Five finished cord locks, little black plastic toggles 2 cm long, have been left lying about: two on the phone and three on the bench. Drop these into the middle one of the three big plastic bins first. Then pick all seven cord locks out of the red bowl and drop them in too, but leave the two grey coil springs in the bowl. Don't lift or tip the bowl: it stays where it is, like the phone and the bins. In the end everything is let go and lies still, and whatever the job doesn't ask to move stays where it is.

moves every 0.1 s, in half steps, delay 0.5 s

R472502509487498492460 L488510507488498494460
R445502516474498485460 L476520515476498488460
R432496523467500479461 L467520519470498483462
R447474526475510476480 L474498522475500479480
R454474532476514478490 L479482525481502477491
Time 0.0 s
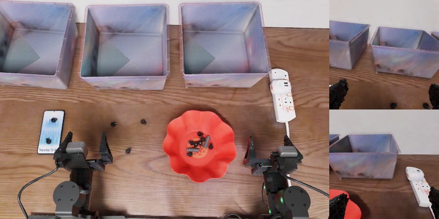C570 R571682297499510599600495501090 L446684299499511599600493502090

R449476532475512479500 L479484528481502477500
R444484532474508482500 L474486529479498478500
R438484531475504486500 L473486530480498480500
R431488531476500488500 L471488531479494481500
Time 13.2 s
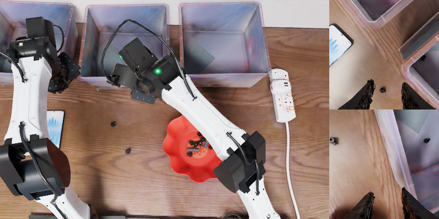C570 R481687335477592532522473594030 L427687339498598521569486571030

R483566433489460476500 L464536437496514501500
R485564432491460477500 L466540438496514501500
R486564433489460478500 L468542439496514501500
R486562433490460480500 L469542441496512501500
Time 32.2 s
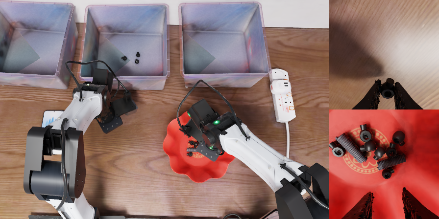C570 R538717298511599508556487582031 L455725318505600501553498415014

L497464517513498500490
L499464516513498500490
L499468516513500500490
L498478511508498501490
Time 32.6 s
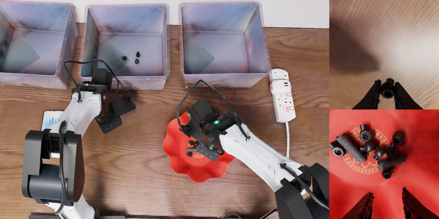C570 R538717298511599508556487582031 L455723317505600501553499415014

L498490507
L499496506
L498498504
L498498504
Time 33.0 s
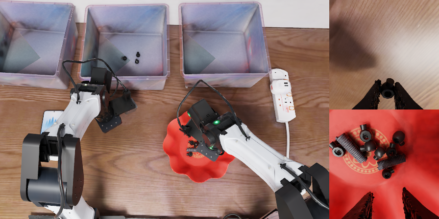C570 R538717298511599508556487582031 L455721318505600504553501415014

hold
hold
hold
hold
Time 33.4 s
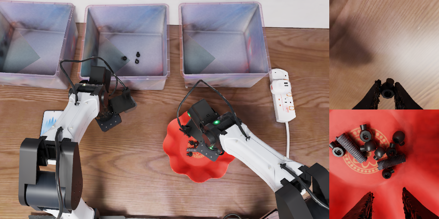C570 R538717298511599508556487582031 L455719319505600507553503415014

hold
L497472510504492499490
L496442518508484497490
L495422526513478498490
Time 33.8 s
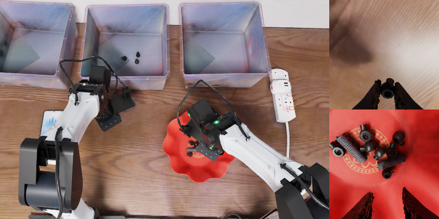C570 R538717298511599508556487582031 L455718319504600507553504415014

L493414538515474497490
L490420540512470496490
L488426541511468494490
L484432546511464494490
